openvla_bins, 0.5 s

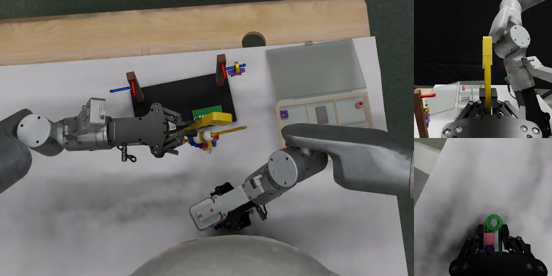R 20 149 1114, -49 44 75, -47 -86 20, 26. L -29 -15 983, 99 -5 -12, 2 97 -23, 8. Camera 1190, 0 -19 -98

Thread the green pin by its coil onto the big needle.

168 122 105 113 84 157 0 139 129 128 128 128 128 0
